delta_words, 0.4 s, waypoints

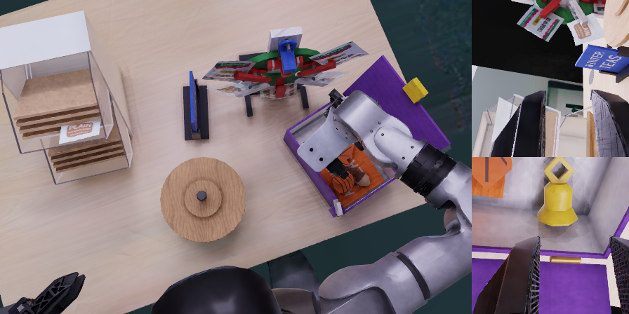R 170 864 233, 4 97 24, -72 -14 68, 29. L -225 801 -19, 70 1 71, 12 98 -13, 19. Camera 968, 0 98 20, 100 0 0

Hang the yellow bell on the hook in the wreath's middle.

R right 6 down 7 away 9 tipaway 1 cw 1 tipright 1 close 1 L right 0 tipaway 0 open 1
